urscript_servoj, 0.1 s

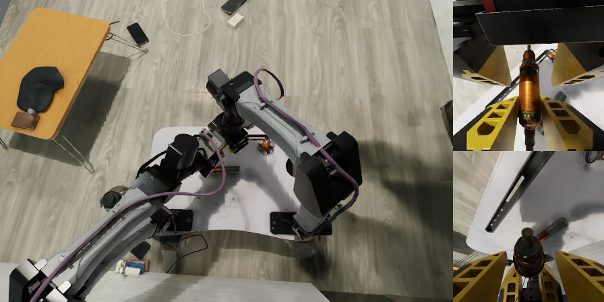R joints 38 111 91 -73 -18 84, 246 26 104, -23 21 -95, -72 -69 2, 66. L joints -34 53 25 -13 8 7, 223 53 103, 53 -53 -66, -70 -71 0, 29. Camera 55 5 717, 26 2 -97, 3 -100 -2
servoj([0.6546, 1.9329, 1.5831, -1.2806, -0.3091, 1.4580]) # right
rq_move(77) # right
servoj([-0.5883, 0.9317, 0.4302, -0.2284, 0.1430, 0.1299]) # left
rq_move(176) # left

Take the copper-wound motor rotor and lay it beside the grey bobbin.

servoj([0.6464, 1.9338, 1.5993, -1.2840, -0.3093, 1.4456]) # right
rq_move(255) # left
